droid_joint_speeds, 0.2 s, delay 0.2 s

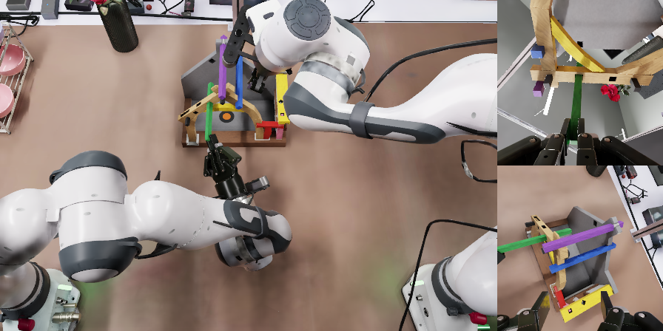R joints 39 -1 13 -112 -20 134 -8, 438 -39 398, 45 18 -87, 86 -35 37, 61. L joints -82 47 0 -108 87 67 -24, 361 79 208, 88 36 32, -1 68 -73, 11. Camera -188 0 1147, 45 -2 -89, -1 -100 1

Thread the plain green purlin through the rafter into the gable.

[0.00, 0.00, 0.00, 0.00, 0.00, 0.00, 0.00, 0.31, 0.00, 0.00, -0.01, -0.01, 0.00, -0.01, 0.00, 1.00]
